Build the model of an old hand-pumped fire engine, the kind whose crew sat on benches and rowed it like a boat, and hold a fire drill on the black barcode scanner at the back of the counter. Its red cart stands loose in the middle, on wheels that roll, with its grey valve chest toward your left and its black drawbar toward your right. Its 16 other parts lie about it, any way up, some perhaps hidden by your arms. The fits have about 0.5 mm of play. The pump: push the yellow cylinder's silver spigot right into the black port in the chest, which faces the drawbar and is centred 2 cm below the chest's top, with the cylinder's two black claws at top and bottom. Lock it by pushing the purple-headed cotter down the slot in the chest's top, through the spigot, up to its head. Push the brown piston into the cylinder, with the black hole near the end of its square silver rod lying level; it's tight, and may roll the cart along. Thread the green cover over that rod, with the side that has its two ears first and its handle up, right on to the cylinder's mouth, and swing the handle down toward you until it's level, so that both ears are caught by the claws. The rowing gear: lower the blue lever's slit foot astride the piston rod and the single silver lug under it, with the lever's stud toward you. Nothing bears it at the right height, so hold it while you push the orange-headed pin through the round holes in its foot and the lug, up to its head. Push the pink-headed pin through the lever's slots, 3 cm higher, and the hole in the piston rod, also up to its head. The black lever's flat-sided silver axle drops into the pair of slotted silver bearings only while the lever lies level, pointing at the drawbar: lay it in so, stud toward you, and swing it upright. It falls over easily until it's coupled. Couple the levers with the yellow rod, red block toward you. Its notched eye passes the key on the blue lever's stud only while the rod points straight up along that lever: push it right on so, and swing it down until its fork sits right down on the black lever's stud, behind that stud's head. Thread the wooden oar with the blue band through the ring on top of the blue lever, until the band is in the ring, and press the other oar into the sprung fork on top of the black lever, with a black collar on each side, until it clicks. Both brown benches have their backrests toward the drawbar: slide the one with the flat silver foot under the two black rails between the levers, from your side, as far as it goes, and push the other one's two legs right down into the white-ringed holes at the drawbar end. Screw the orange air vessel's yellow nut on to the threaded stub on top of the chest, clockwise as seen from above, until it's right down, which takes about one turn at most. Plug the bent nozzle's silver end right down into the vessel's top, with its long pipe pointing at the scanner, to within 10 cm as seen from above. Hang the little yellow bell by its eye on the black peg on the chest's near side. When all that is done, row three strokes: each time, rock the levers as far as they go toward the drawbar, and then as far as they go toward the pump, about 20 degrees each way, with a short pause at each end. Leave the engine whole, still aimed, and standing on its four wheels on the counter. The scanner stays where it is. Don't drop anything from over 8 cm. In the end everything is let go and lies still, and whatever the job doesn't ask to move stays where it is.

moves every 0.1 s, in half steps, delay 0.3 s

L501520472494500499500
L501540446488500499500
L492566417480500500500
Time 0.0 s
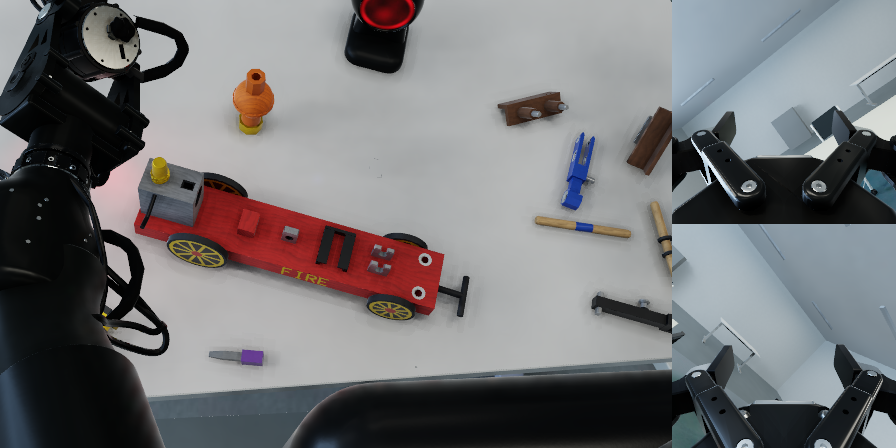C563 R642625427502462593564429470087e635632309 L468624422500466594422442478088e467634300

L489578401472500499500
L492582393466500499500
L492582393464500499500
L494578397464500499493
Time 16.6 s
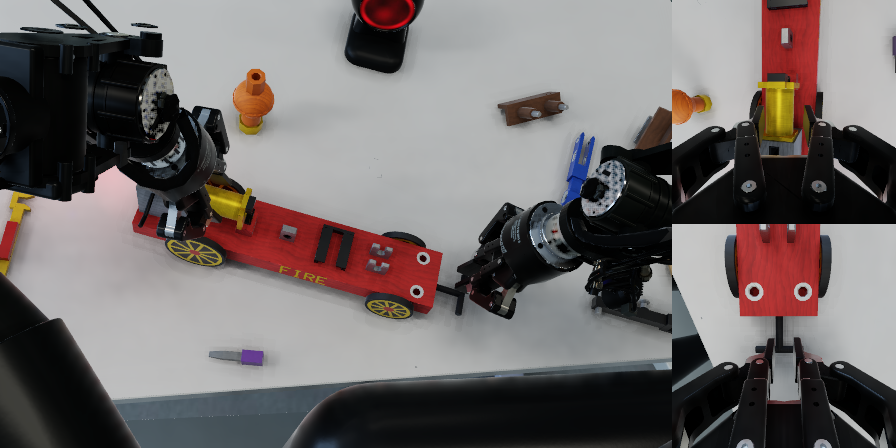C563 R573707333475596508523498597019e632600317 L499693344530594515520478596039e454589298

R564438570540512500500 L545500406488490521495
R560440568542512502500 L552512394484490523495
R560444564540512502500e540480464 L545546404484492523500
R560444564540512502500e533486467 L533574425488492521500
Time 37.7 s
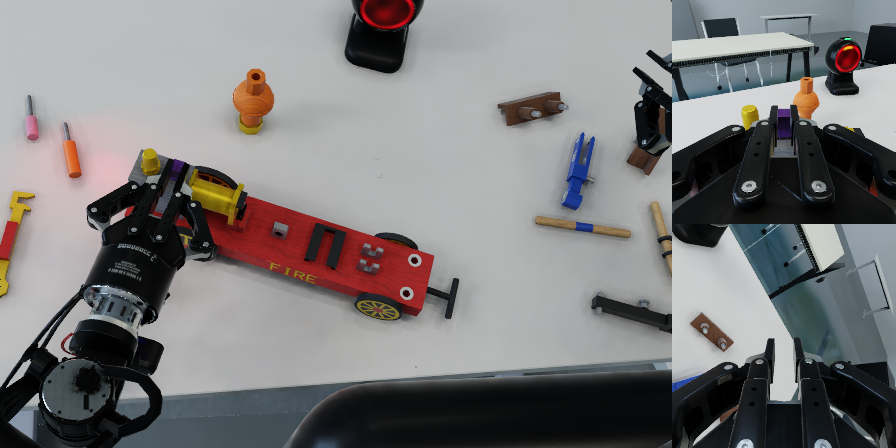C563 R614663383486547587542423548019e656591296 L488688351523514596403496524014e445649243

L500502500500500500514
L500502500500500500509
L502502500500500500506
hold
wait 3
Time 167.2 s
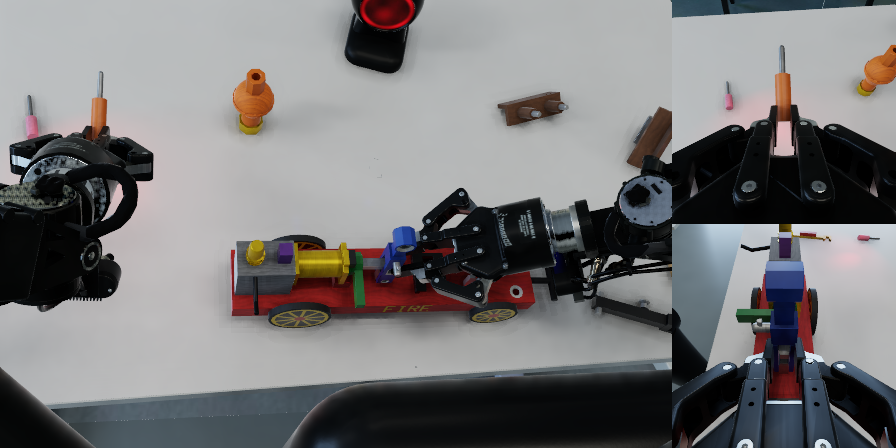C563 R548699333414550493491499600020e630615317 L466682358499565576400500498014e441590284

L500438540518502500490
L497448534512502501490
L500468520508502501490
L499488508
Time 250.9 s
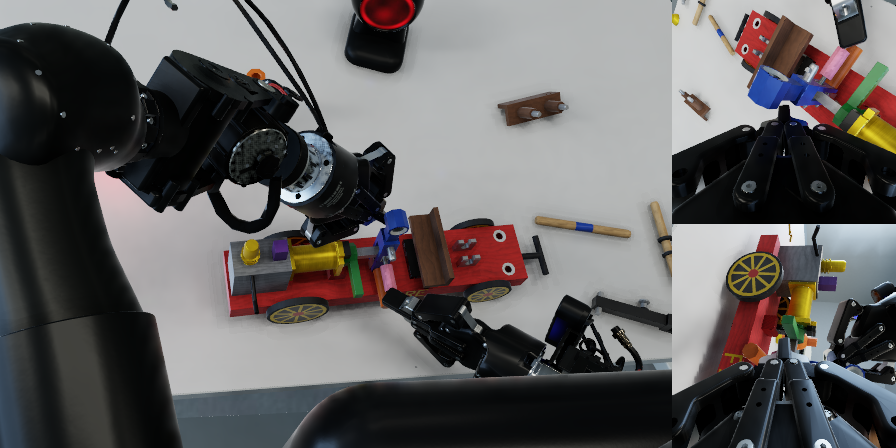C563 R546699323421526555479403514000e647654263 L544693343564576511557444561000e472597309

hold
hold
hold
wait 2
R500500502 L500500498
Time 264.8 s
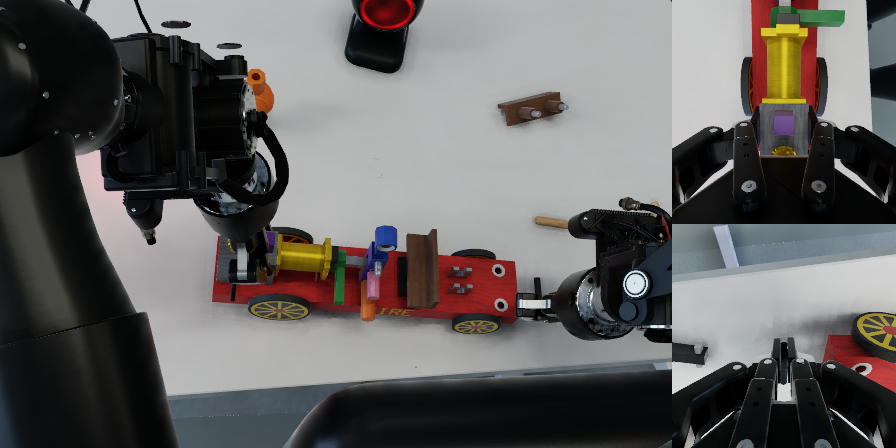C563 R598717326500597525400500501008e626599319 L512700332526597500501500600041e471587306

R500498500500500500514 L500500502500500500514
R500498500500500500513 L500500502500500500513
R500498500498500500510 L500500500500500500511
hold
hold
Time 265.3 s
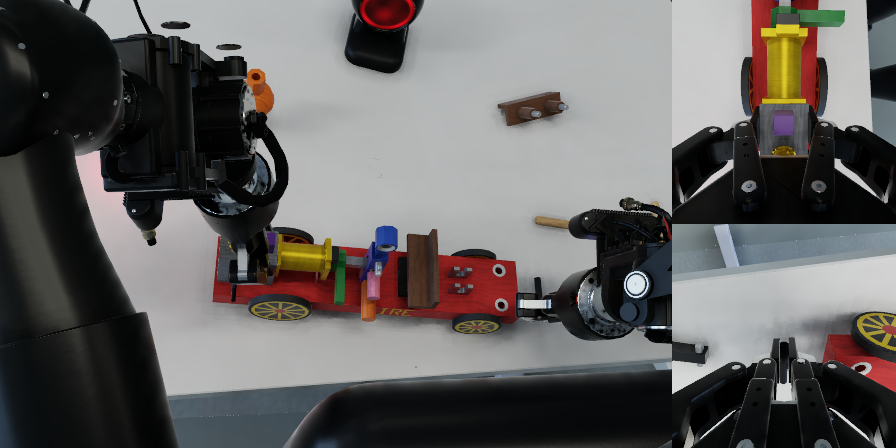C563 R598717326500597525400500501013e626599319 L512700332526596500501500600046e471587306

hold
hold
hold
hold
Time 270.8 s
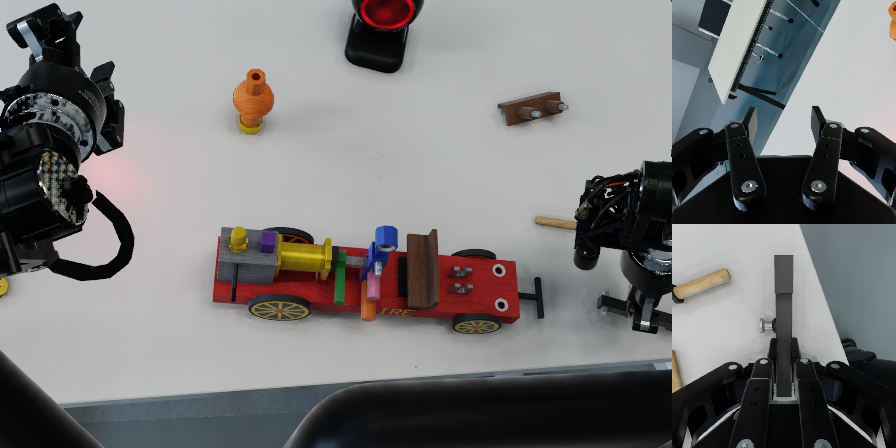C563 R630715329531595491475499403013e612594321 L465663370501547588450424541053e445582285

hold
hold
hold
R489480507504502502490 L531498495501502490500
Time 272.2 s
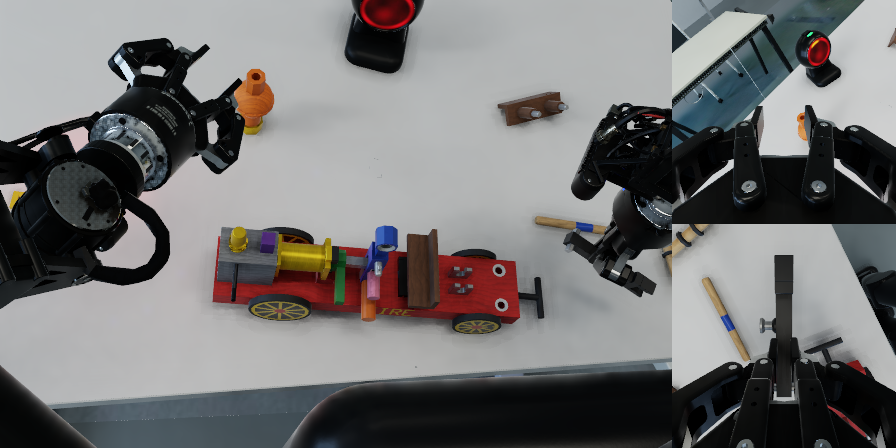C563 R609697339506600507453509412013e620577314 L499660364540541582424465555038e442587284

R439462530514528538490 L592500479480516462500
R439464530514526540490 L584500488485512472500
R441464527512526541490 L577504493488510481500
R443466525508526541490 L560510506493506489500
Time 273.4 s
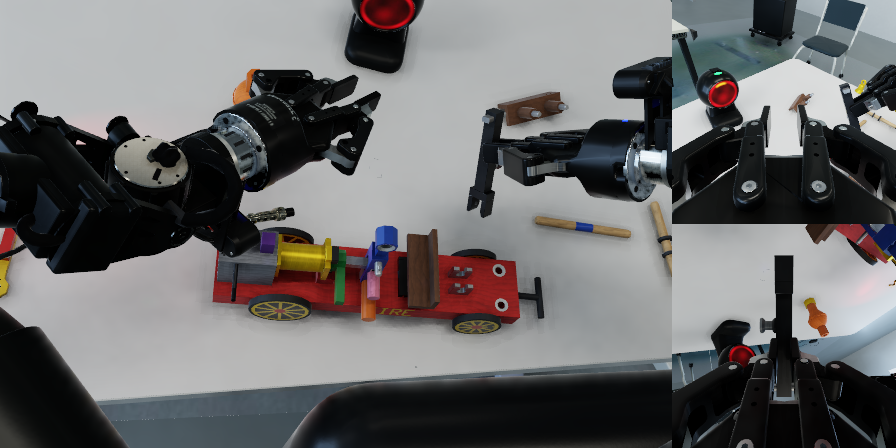C563 R568673357441568543422465448013e641582307 L533660361570531565429514569027e449597296

R431468528496510540490
R433470526497508534490
R435474524495506530490
R444476521496502524490
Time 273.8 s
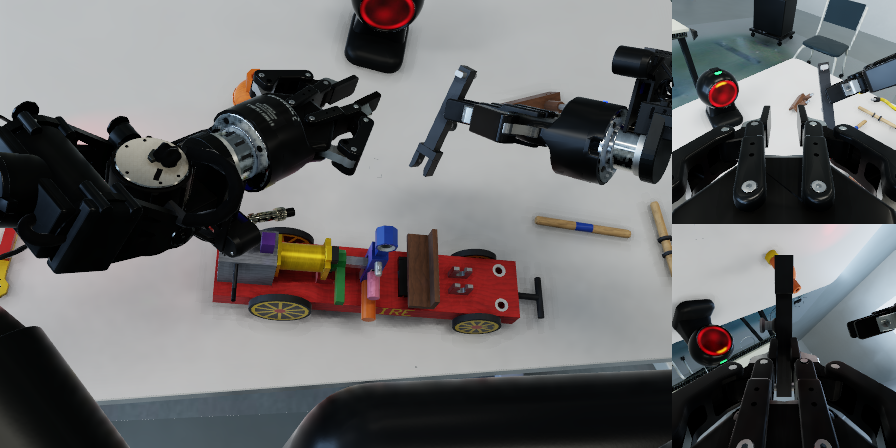C563 R555664364427548550432441457013e641590310 L533660361570531565429514569027e449597296

R452480518498502518490
R475492508499502508490
R490500499
hold
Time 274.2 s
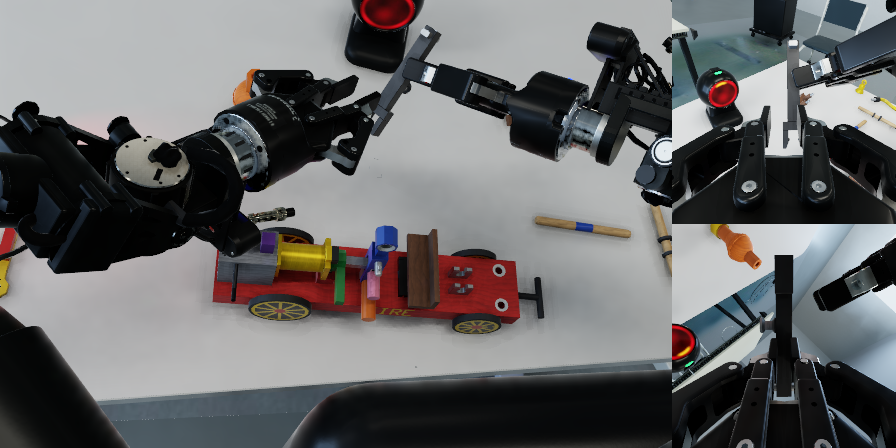C563 R543658370421533552443428460013e637596314 L533660361570531565429514569027e449597296

hold
L511504511
L524506522502502498500
L528508525
L528510521
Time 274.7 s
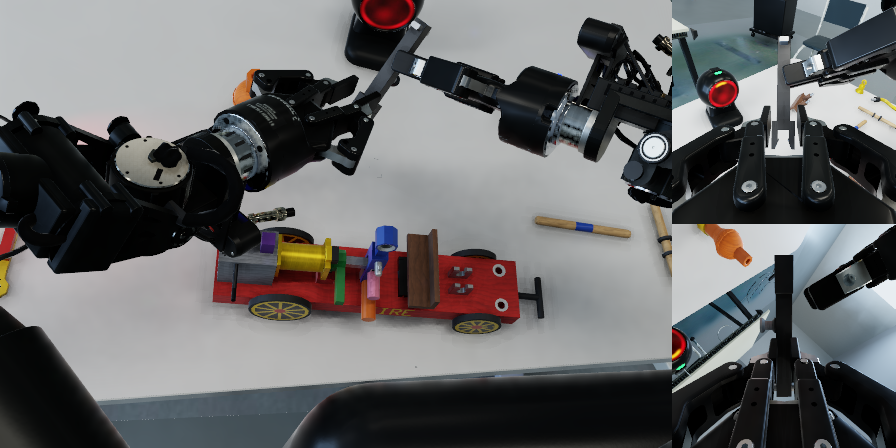C563 R541657370421532552445427461013e636597315 L533660362569531565429515569027e450597296

L523508514
L517506510
L507502507500500500473
L504500502500500500473
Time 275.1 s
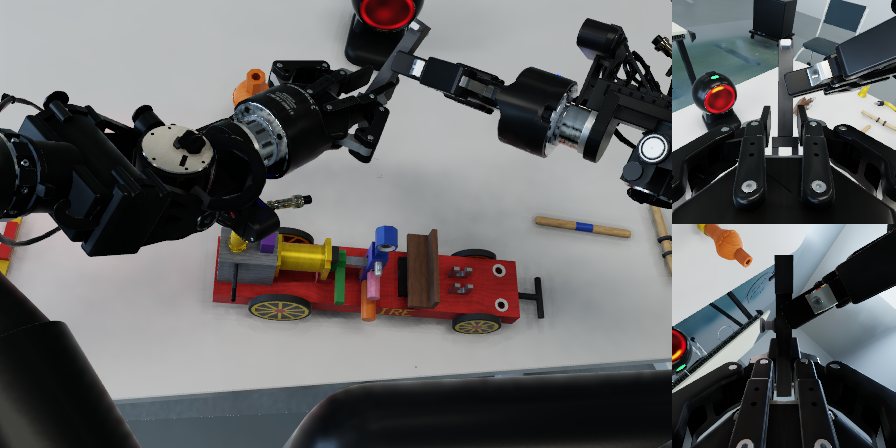C563 R541657370421532552445427461013e636597315 L538662366570530565429514569027e454600300

L500500500500500500485
L502498500500502500486
L502498500500502500486
hold
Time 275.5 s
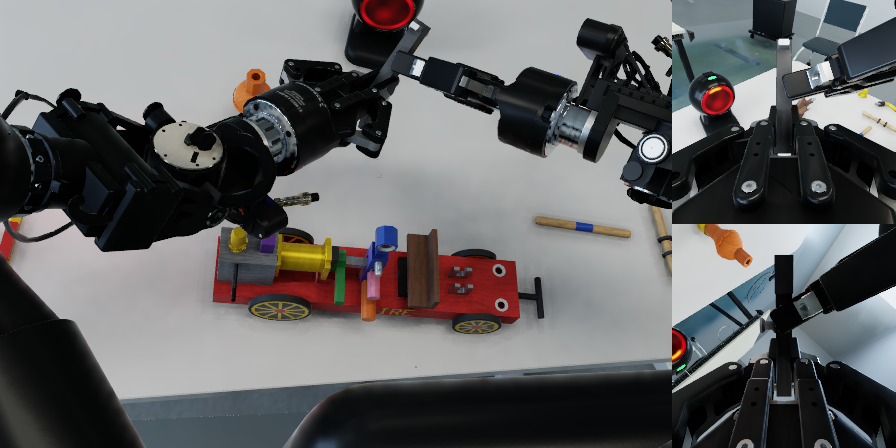C563 R541657370421532552445427461013e636597315 L539663367570530565429514569014e455601301

hold
hold
hold
hold
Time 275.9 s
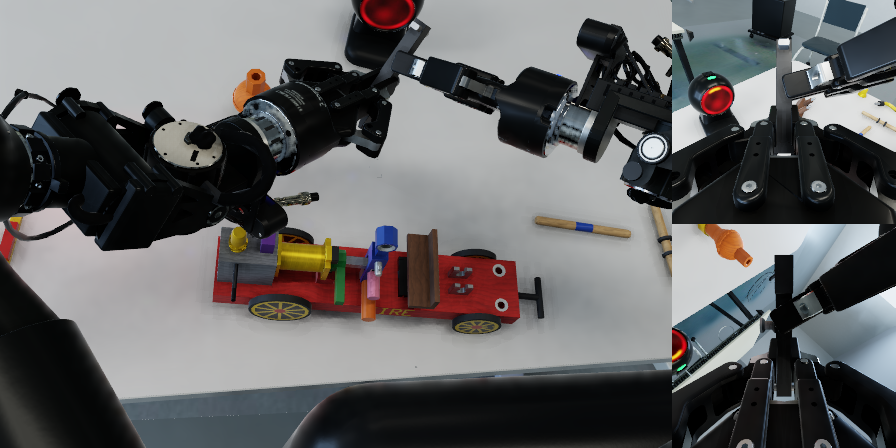C563 R541657370421532552444427461013e636597315 L539663367570530565430515570014e455601301

R498500500500500500514
R498500500500500500512
R500500500500498502509
hold
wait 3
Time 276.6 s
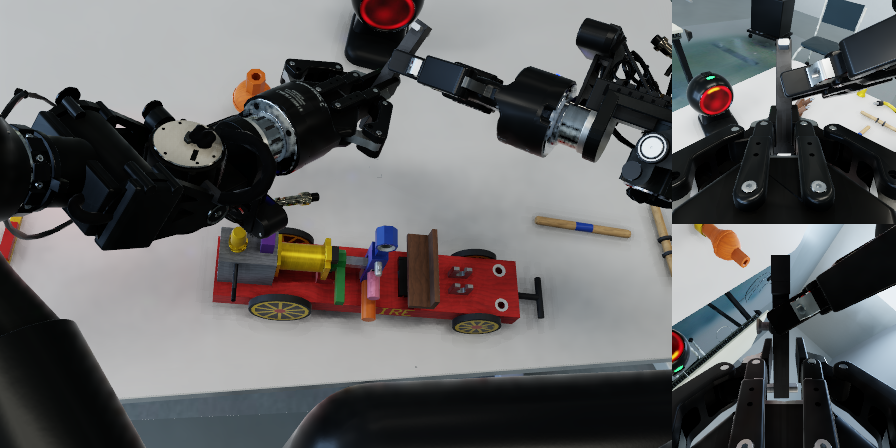C563 R541657370420531552445426460023e636597315 L539663367570530564430515570014e455601301

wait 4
R517492488
R535486475
R537484465501498494500
R534482461501496490500
R525482444502484480500
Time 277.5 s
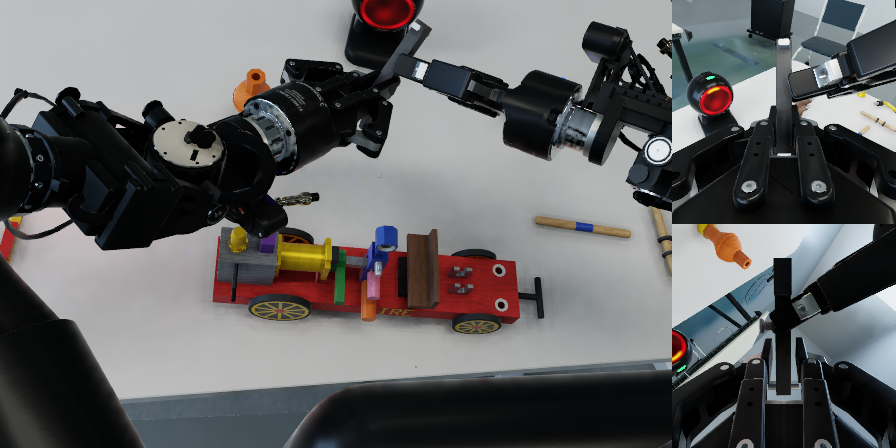C563 R543657368420532551446426461023e638596314 L539663367570530564430515570015e455601301

R522486434503474472500
R517482429503466466500
R515482425504462462500
R513480427505462466500
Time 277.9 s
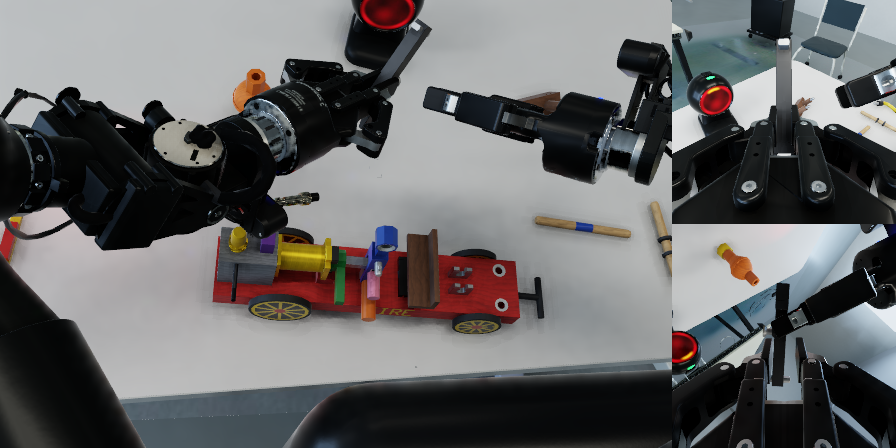C563 R549656357420541544441432456023e644589308 L539663367570530564430515570015e455601301

R511482431505462470500
R506490436502470478500
R500494442502476484500
R486512462501486490500
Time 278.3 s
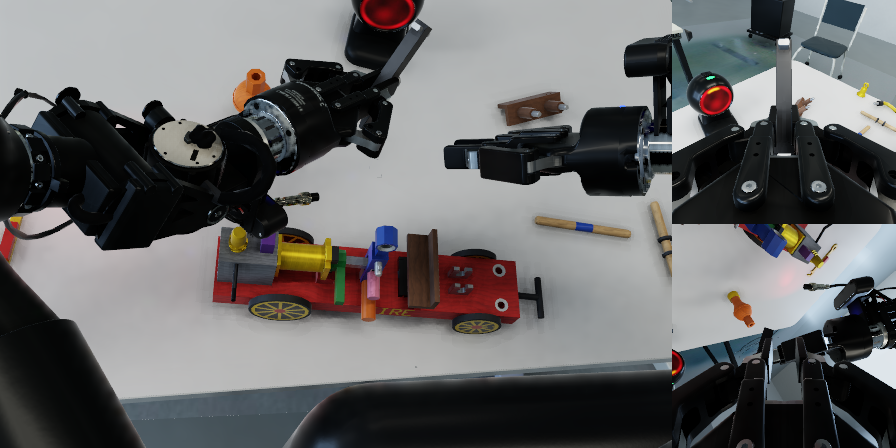C563 R552654342423559525440446441023e645579302 L539663367570530564430515570015e455601301

R473524487e480510524
R479518492e488514519
R493510491
hold
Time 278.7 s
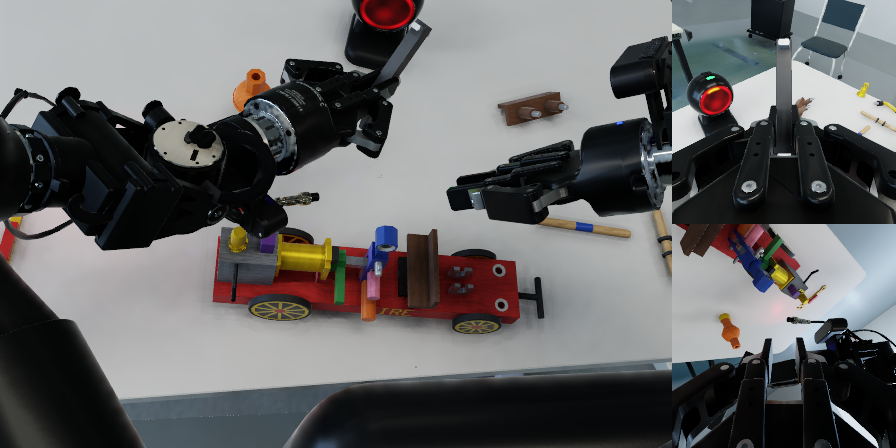C563 R552655332428568513444455430023e644574300 L539663367570530564430515570015e455601301

hold
hold
hold
L483504488507508513490
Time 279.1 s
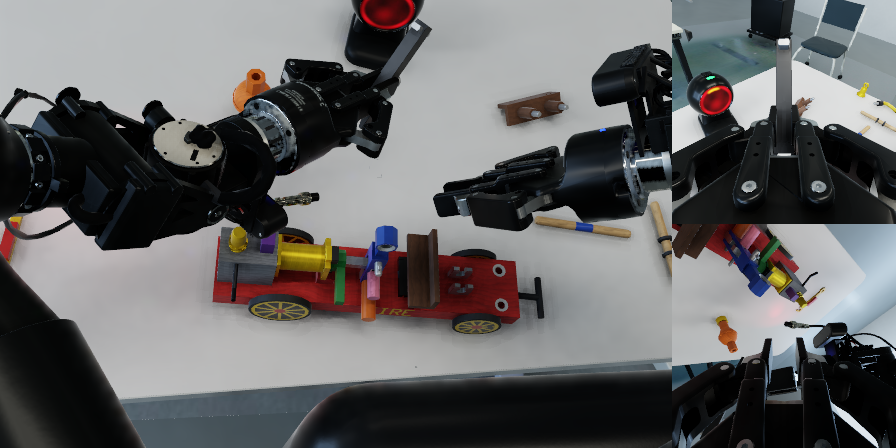C563 R550657331428569513444455430023e642576302 L539663367570530564430515570015e455600301

L466506477512516525490
L449508469516520538490
L443504464522524542490
L443502466524526544490
L443502468526528547490
L450496473530532547490
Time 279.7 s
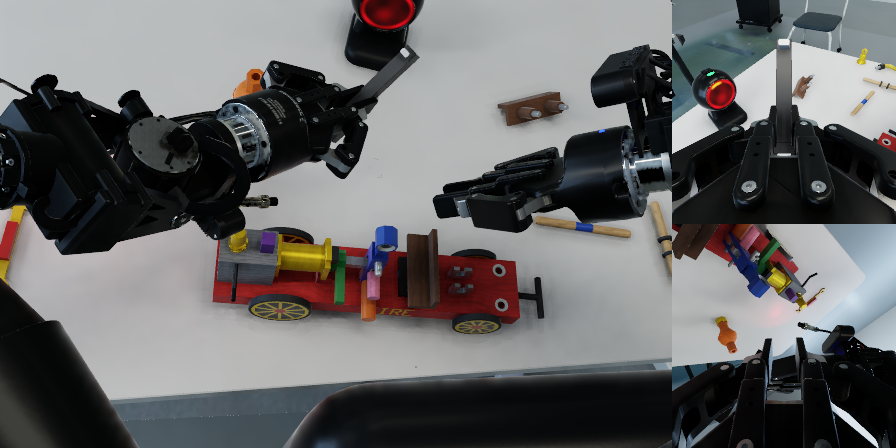C563 R550657331428569512444455430023e642576302 L533665361571539558439493579014e452594298

L456494476532532547490
L470488481538536548490
L481486484540540546490
L497480490542542542490
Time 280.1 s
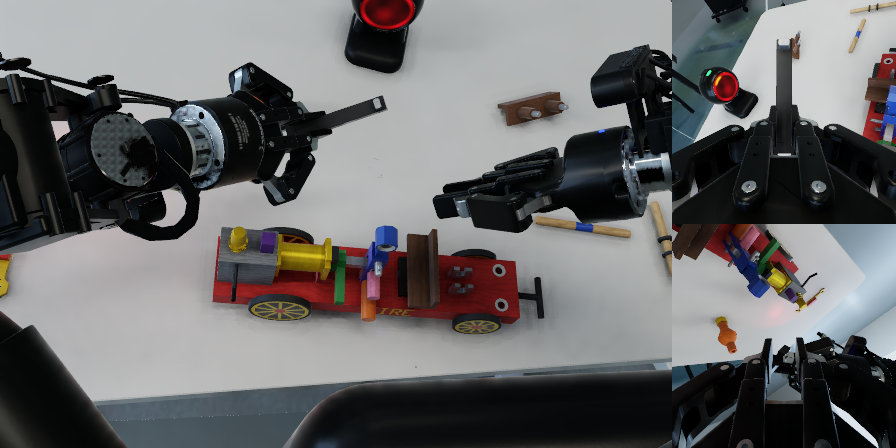C563 R550657331428569512444455430023e642576302 L522667354568553551467460585014e450585293

L509480491542546540490
L525478488541548536490e534464505
L535478487539550532490e539466508
L548482482535552529490
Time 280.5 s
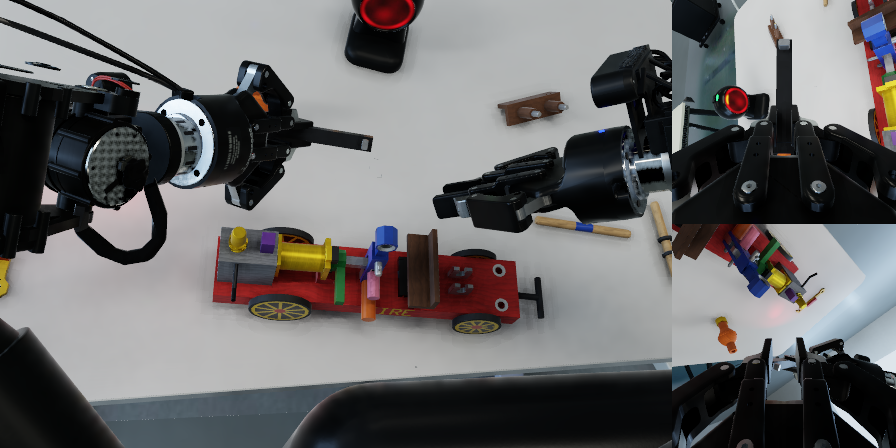C563 R550657331428569512444455430023e642576302 L518664351564560548510432572014e452577290

L550486481534550527490
L554490477532550525490
L557492471530552523490
L553496469524548518490
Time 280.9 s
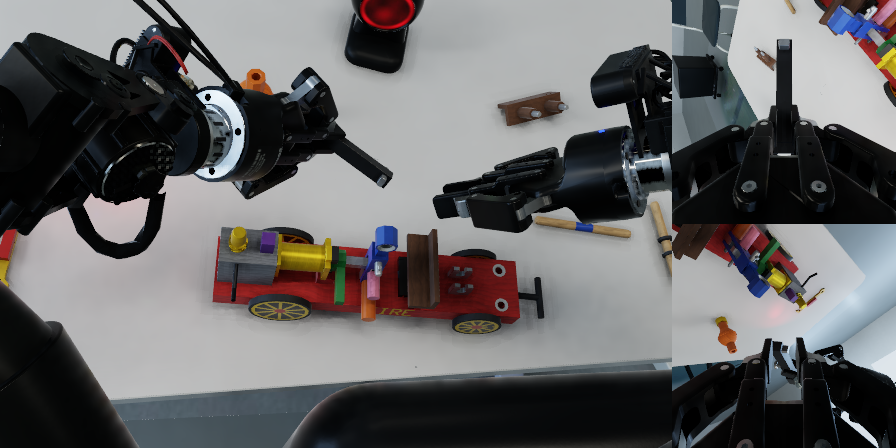C563 R550657331428569512444455430023e642576302 L526661347566563541548422541014e459571291

L547500470521544516490
L539502474517536514490
L532504477513528511490
L517502488508514505490
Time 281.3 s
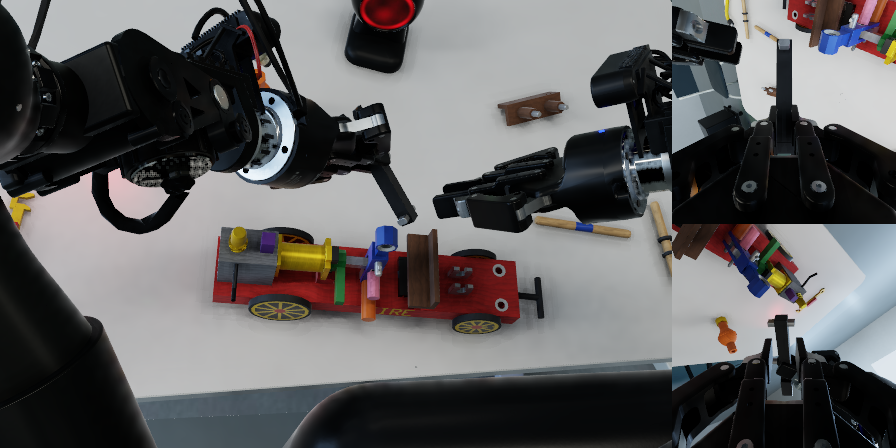C563 R550657331428569512444455430023e642576302 L536660342569566530568427504014e466568293

L506500497
hold
hold
hold
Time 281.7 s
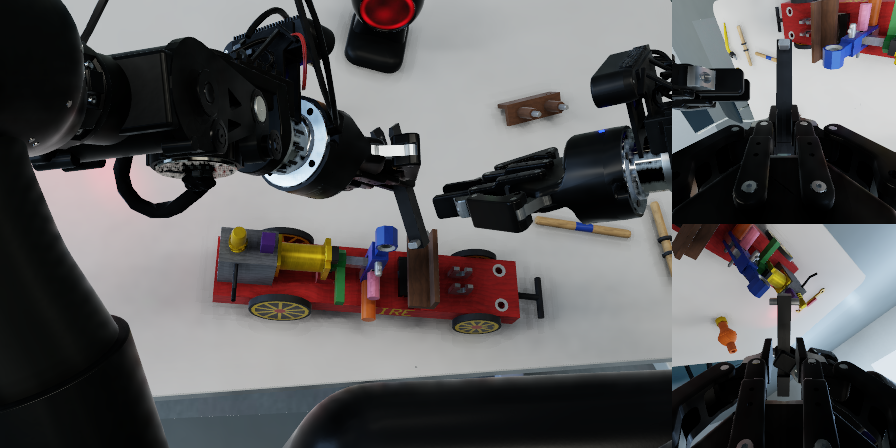C563 R550657331428569512444455430023e642576303 L541660338569568524572432487014e470567295

R490512503
R479524506498502502500
R475528506
R476526504
R482518502
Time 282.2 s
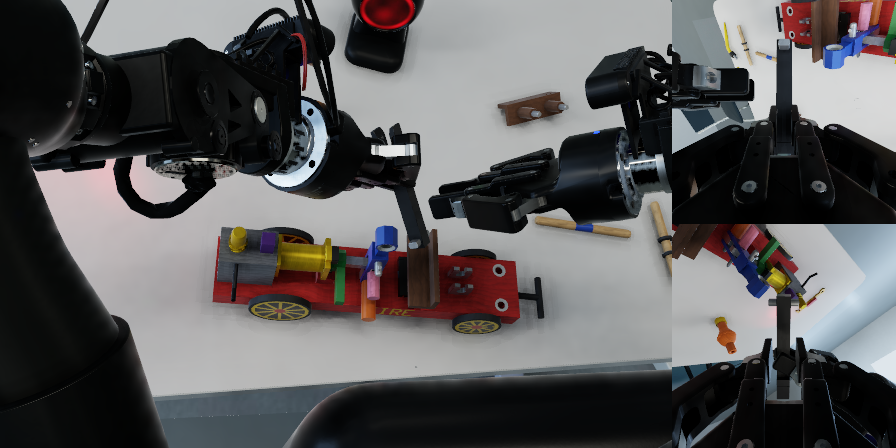C563 R548658331428568513444454430023e641576304 L542660338569568524572432487014e470567295

R486514501
R494506501500500500476
R498502502500500500476
R500500502500500500487
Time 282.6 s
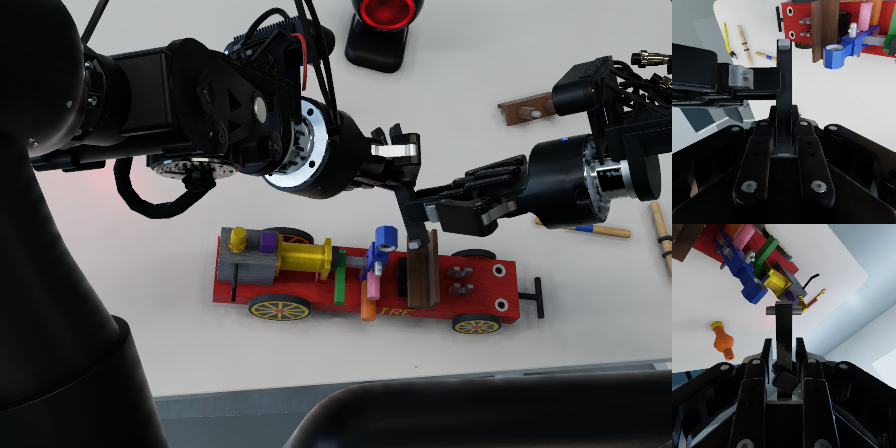C563 R544662332428568512444454431023e637579308 L542660338569568524572432487014e470567295

R500500502500500500487
R500500504500500500487
R500498502
R500498502
hold
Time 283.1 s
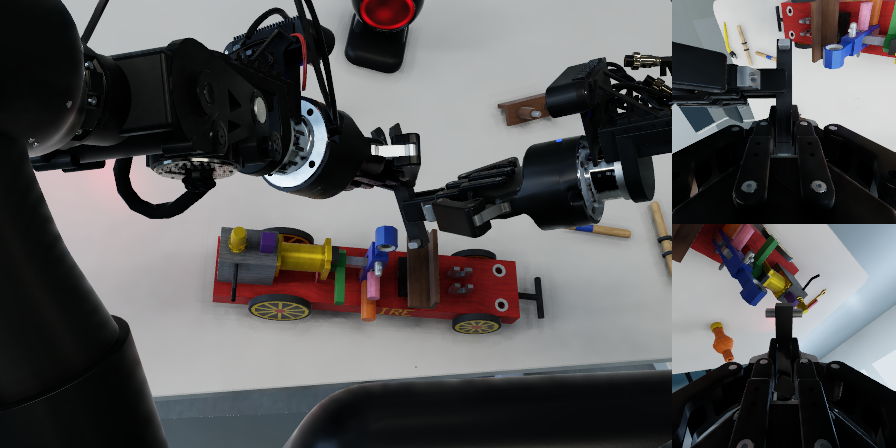C563 R544663332428568512444453431013e636579309 L541660338569568524572432487014e470567295

hold
L500500500500500500514
L500500500500500500512
L500500500500500500509
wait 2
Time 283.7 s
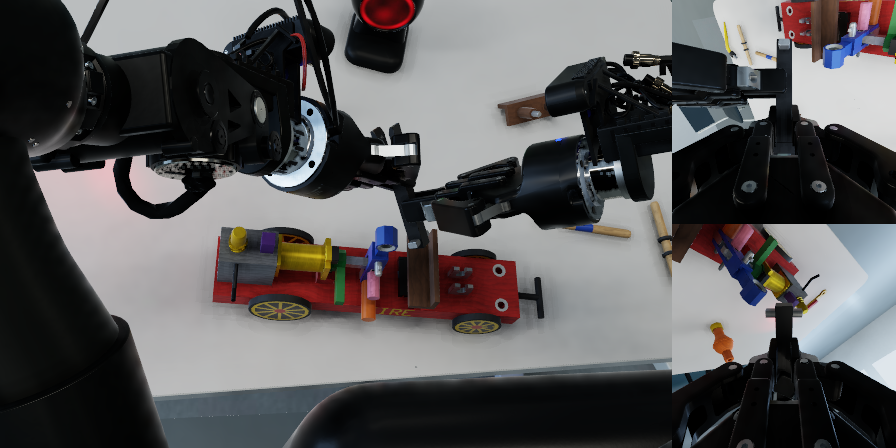C563 R544663332428568512444453431013e636579309 L541660338569568524572432487019e470567295

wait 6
L480482494
L461464490
R514514499488512497490 L431468511502488502500
R528526501474522494490 L409480531504476504500
R538534498463534488490 L397496544507464507500
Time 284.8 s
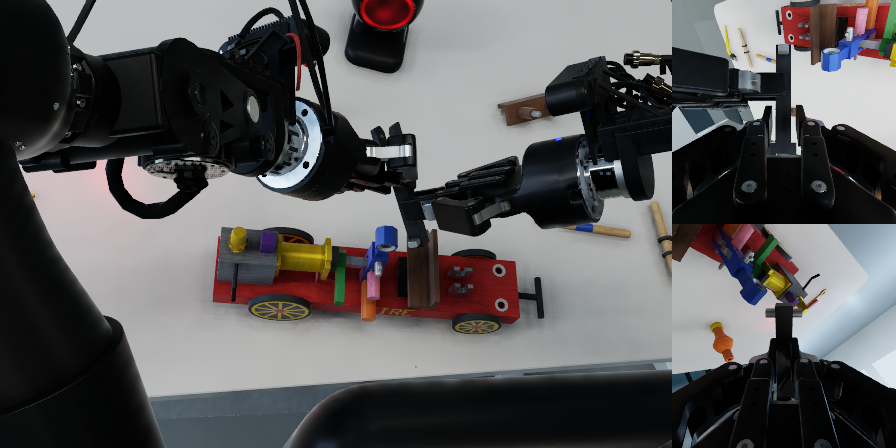C563 R544663332428568512444453431014e636579309 L540659337569568523572432487024e469567294

R540538500459544484490 L399504551510456505500
R538534498457546484490 L403510547510452503500
R534532497459548484490 L405512545510450503500
R532530501462550482490 L407514543510450501500
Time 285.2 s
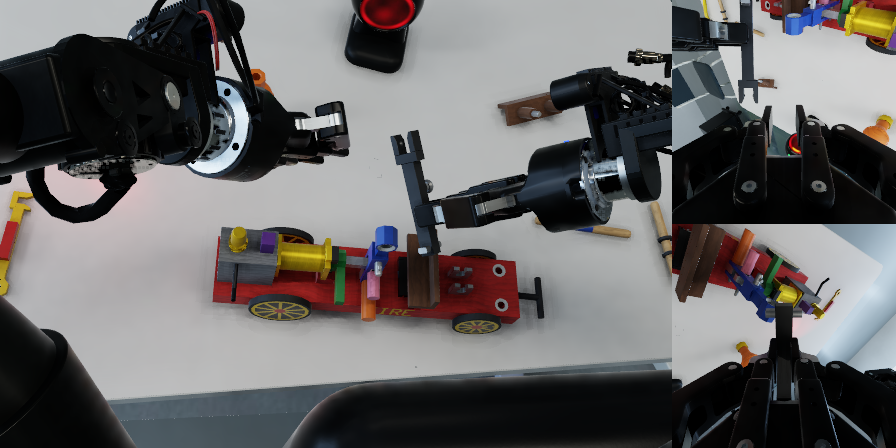C563 R549668332435575511430445455014e636579309 L521656343561569538575434499024e460564285

R530528499464552482490 L408514541512450499500
R530526501465554483490 L406520539512448499500
R530528497468554481490 L406520537514450497500e486530517
R530528499470556481490 L408520537515454495500
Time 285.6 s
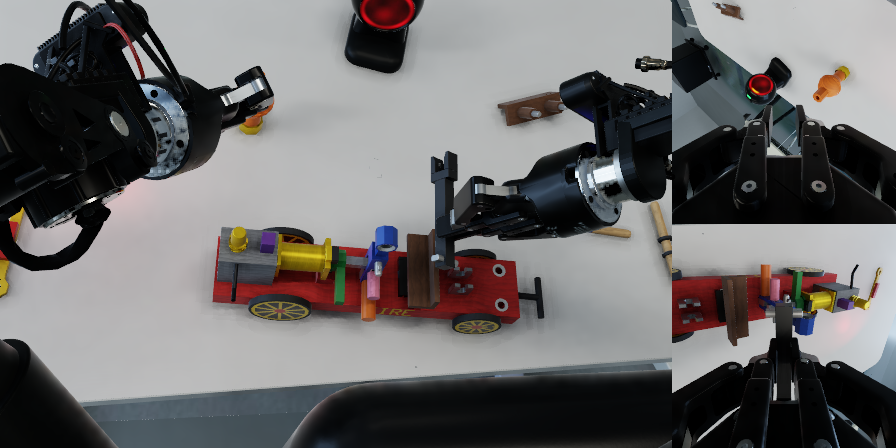C563 R555673332446584509416446495014e635579309 L504657352545566560573434517024e455565282

R528528499472558481490 L406524537515456495500
R528528499474558479490 L412522538515464495500
R529530495476558480490 L417522532513470495500
R529530495480560480490e465498513 L427518527508478497500
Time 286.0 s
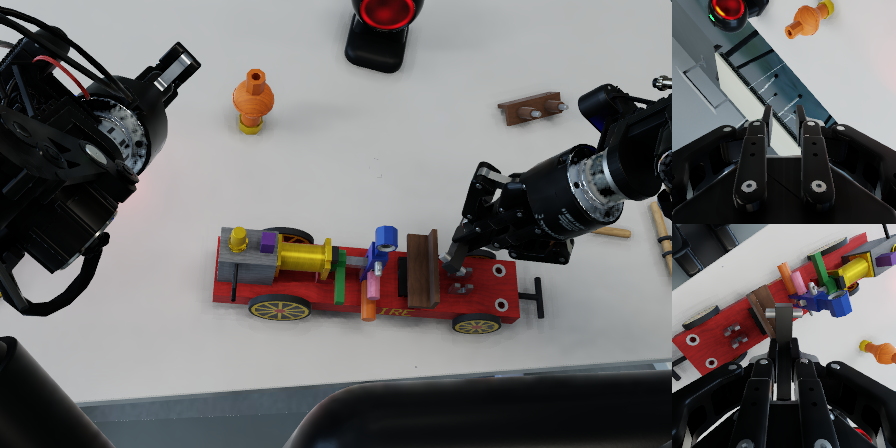C563 R563679332463593506420465549014e631579311 L483660362518556581561429536024e451571284

R531532495480560480490e463498513 L440518522506484499500e495522510
R532528499486556479490 L467510513502492500500e501510508
R532530501490556479490 L490508501
R533534495490552481490 L498504498
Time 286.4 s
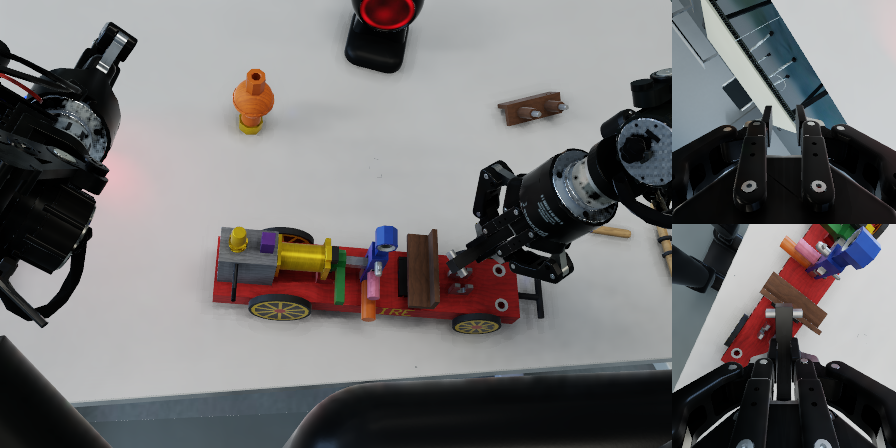C563 R569685331479598503448486584014e626579314 L468662369503548588551424539024e447579287

R531536495492548483490e467510511
R525544494495536487490e461512512
R520548500499524488490
R512552497497514492490
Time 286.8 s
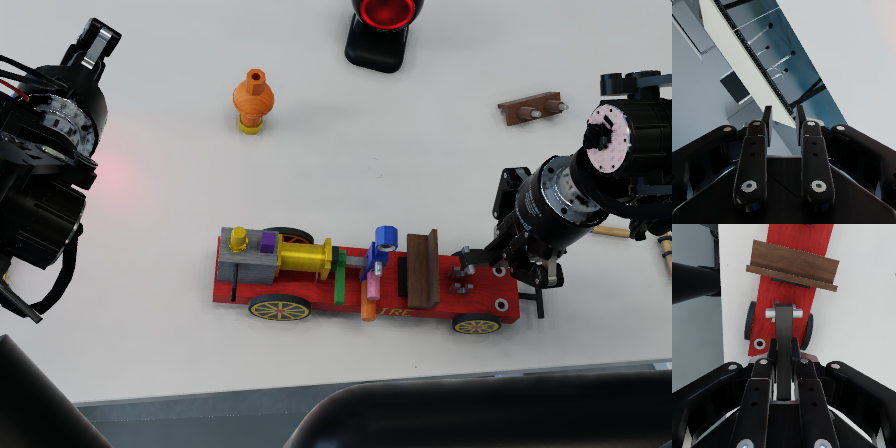C563 R576691332493600501485498599014e621582316 L465663370502547588550423540024e447580287

R507552493496504496490
R503532492e475510506
R503512492e480494500
hold
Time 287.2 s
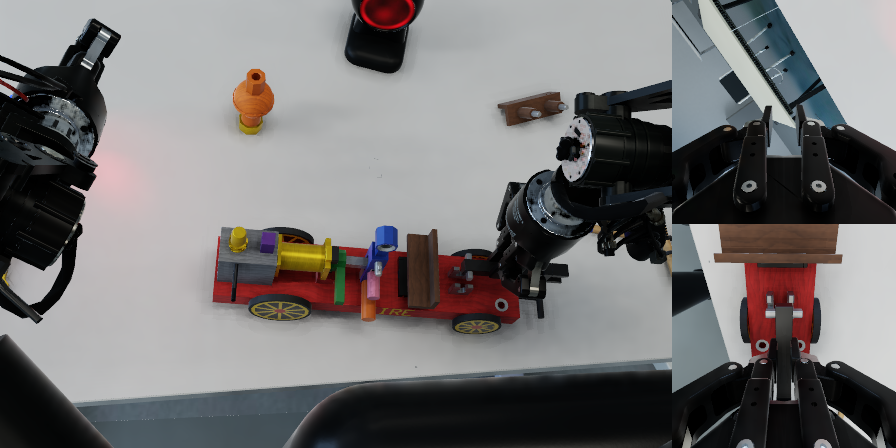C563 R579700332500600500501500600014e616586319 L465663370501547588550424540024e447580287

hold
hold
hold
R500502498500500502490
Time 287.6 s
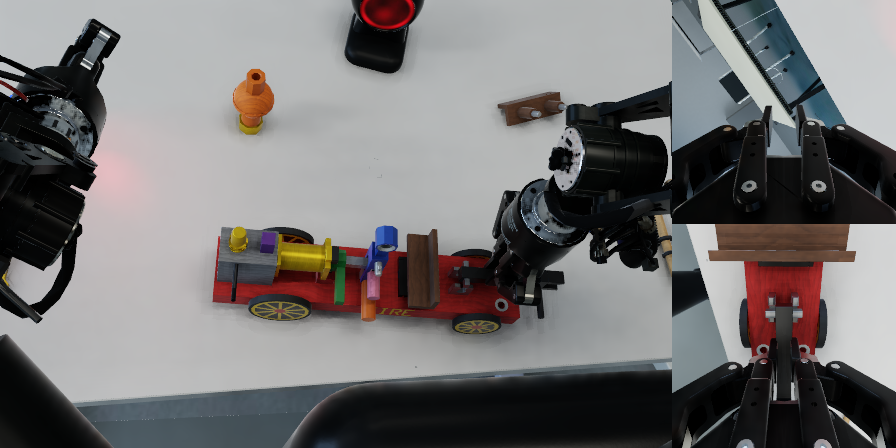C563 R579702332500600500501500600013e613587319 L465663370501547588550424540024e447580287

R498502500
R500504500e480488498
R502506500e472486497
R498506502
R498508502
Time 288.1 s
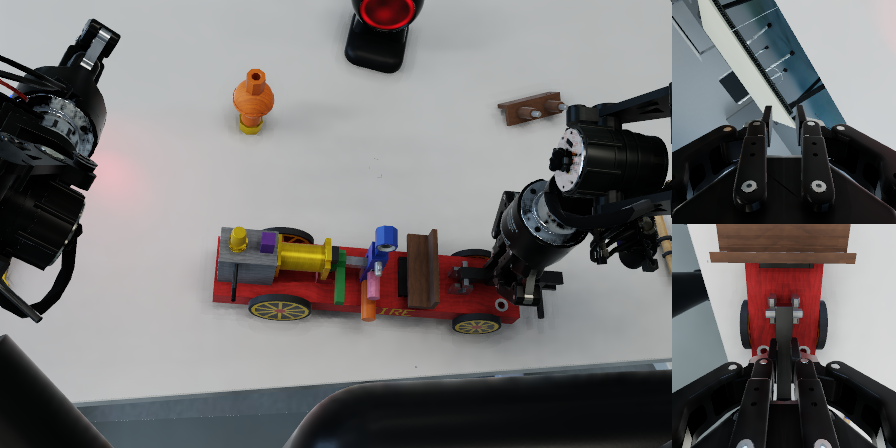C563 R579703331499600499502501600014e612587319 L465663370501547588550424540024e447580287

R498510500
R500510500e484500500
R498510500e482500500
R500510502
